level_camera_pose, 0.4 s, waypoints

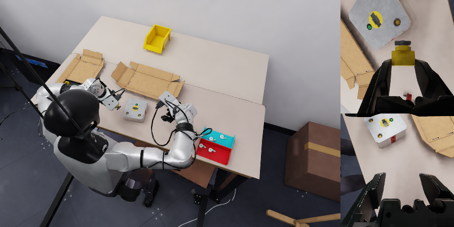R -14 813 473, -43 82 38, 67 1 74, 56. L -267 841 549, 26 95 14, -71 29 -64, 34. Camera 937, 0 86 50, 100 0 0
R496703368457582538567501574056 L433710387526595514429529436034

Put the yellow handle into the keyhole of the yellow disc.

R496703368457582538567501574057 L441709388512587548405523481019
